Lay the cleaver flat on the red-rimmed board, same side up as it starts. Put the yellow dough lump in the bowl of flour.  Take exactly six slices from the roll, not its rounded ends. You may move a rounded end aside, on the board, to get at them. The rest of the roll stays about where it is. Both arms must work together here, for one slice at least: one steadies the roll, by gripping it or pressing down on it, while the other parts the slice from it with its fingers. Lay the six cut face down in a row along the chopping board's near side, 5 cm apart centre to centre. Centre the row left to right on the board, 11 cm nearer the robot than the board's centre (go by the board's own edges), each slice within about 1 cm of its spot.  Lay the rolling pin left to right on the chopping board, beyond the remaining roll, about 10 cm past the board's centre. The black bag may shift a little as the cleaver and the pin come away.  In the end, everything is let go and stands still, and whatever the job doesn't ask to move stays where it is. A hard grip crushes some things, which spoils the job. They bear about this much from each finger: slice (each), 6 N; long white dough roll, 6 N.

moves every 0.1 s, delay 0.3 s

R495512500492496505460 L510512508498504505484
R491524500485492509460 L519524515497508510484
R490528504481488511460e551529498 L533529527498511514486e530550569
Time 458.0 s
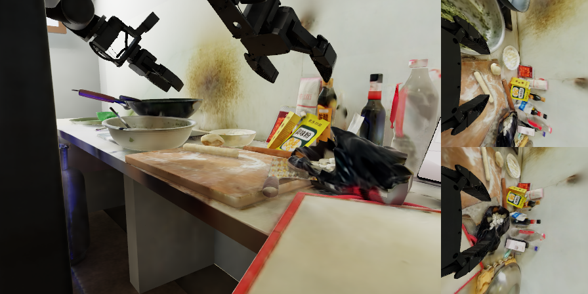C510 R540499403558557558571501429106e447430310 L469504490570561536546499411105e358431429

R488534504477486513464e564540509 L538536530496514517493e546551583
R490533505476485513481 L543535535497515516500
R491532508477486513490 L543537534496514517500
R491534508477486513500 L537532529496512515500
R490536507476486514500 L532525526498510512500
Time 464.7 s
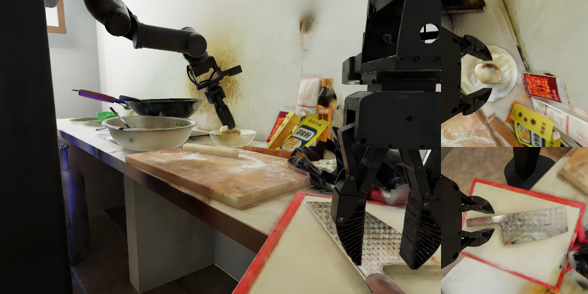C510 R537540322498600498598501479043e531396303 L507534543542590509520500402078e417448496

R489486576499528506500 L480510449499518499468
R491486576499528506500 L480509450499518499487
R492488572499528506500 L480509450499519499500
R491489572499528506500 L480509450500518499500
R490492570498528506500e492547516 L480509450500518499500
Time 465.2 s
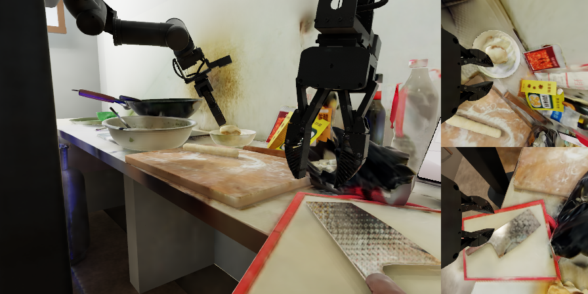C510 R530530351486599497578509438043e532401306 L500531524545589497495499400040e402447495

R489495570498528506500e488548519 L481509449499518498500
R487499569499528507500 L481509450499518499500
R487501568499526507500 L480509450499519499500
R489503569498525506500 L483507454499517499500
R488504569498525506500 L483507459499514499500
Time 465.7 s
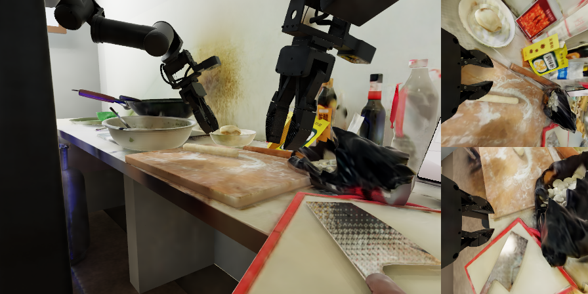C510 R524526386475597502535511407043e529424315 L491535499545588482463500407039e389443495

R487507568499524506500 L490504476499508499500
R487511566499523506500 L494503492
R488514566498522506492
R488515565498521506492
R489515565498521506494
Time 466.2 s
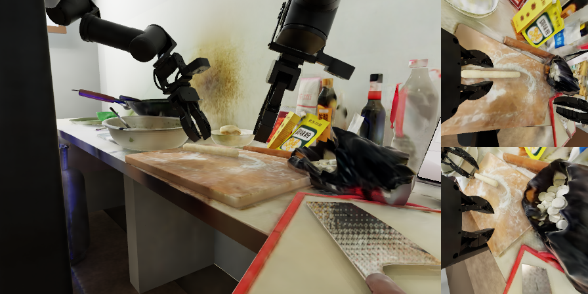C510 R519528421468594512488509401043e522445333 L485538482542586471443500418039e385441495

R489516565498521506500e486513557
R490514555499517505500e491506549
R492511543499513503500
R496506522499507502500
R497502507
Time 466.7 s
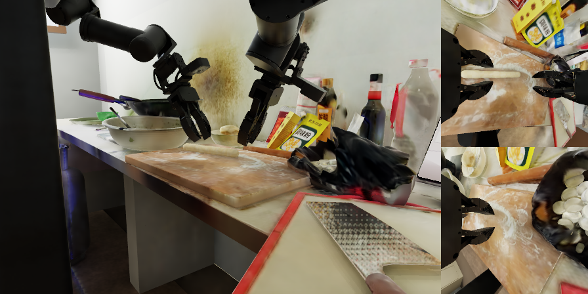C510 R514537456465591523448502415036e513456359 L485538482542586471443500418039e385441495

hold
hold
hold
hold
R495510503 L505510497
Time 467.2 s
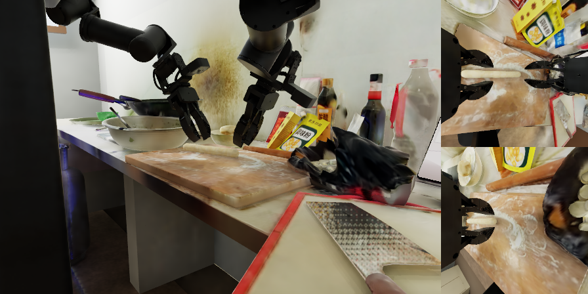C510 R513539461465591525442500418036e510457368 L485538482541586471443500418039e386442494

R491519505 L510520493
R490520503 L511520491
R493516502 L510516495
R497508501499500500484e507497504 L507508499500500500482
R498502500499500500484e510496501 L504501500500500500482
R502501499500499499488 L503499500500500500487
R501501499500499499495 L502499500500500500495
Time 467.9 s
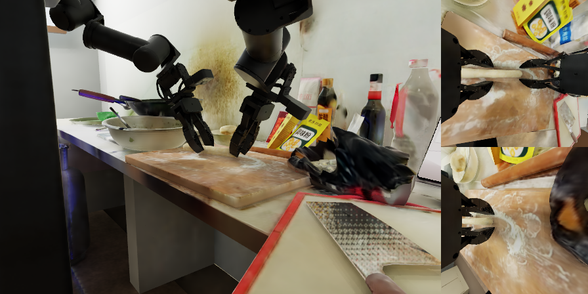C510 R510546463465590525442500418034e509457370 L488546479541587471442500418037e389446492

R504497495 L502499500
R509494491 L502500500
R510494483
R509496476
R506499469e508498469
